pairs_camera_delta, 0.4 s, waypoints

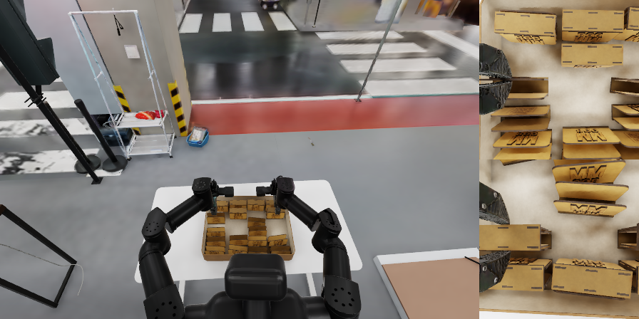R 215 296 1316, 1 68 73, 0 -73 68, 35. L -137 299 1258, 9 69 72, 2 72 -70, 3. Camera 1249, -1 -69 -72

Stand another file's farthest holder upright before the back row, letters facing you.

R: position x=-2 y=+2 z=+0 grip=+14 | L: position x=+1 y=-48 z=-28 rotation rx=+5.0 ry=+0.2 rz=+0.3 grip=-3
